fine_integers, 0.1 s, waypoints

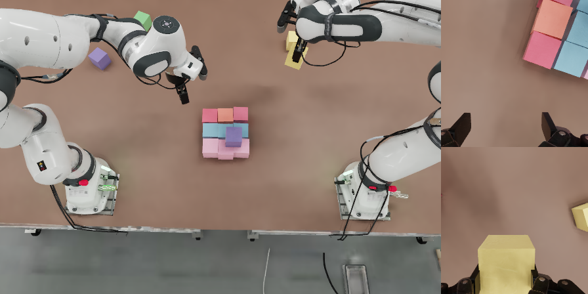R 422 -269 220, -2 -2 -100, 92 -39 -1, 56. L 273 170 173, 0 2 -100, -94 -34 -1, 86. Camera -311 4 1156, 35 1 -94, 2 -100 -1
42239,-26930,22010,26173,17358,-439,5572,27310,16997,17321,-25582,17969,199,8600

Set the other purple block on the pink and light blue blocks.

36079,-19053,22010,25753,17920,-26,4019,34087,28136,17321,-26531,16788,31,8600
